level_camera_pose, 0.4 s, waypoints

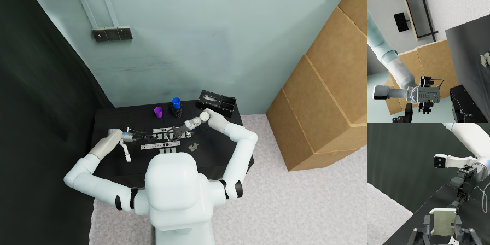R -116 1077 549, -87 15 -47, -49 -34 80, 35. L -203 1073 531, 98 17 -3, -16 96 22, 60. Camera 1336, -2 85 52, 100 2 0
R471769387413515453451466580035 L449768383598517497484596522060

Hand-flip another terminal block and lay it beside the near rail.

R468768386412508453453466582023 L452767383598516493487595529059
